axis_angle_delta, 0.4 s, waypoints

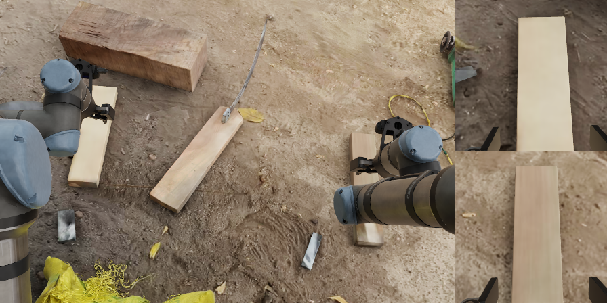R 592 -480 103, 32 -7 -94, -14 -99 2, 88. L 764 265 91, 33 0 -94, -6 -100 -3, 88. Camera -18 -7 1160, 54 -8 -84, -4 -100 7

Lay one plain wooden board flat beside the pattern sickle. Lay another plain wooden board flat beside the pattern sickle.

right position: 0.3 0.2 -0.4; rotation: 0.14 -0.97 0.21 0.2
left position: 0.4 -0.2 -0.6; rotation: 0.31 0.95 0.06 0.2
